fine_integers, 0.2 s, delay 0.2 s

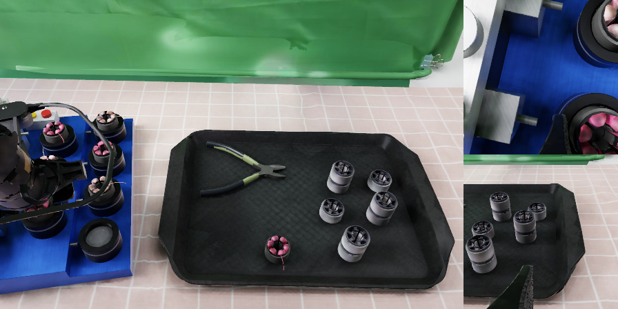R 174 -293 138, 95 2 -31, 3 -100 0, 100. L 326 278 97, 40 16 -90, 36 -93 0, 55. Camera 17 28 521, 68 -2 -73, 0 -100 2
17441,-29349,13840,-25278,-294,-18368,9980,32648,27824,9673,-29355,-5532,-6548,5522

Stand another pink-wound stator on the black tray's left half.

17442,-29351,13848,-25277,-295,-18372,9980,32528,28010,8722,-29298,-5462,-6421,5632
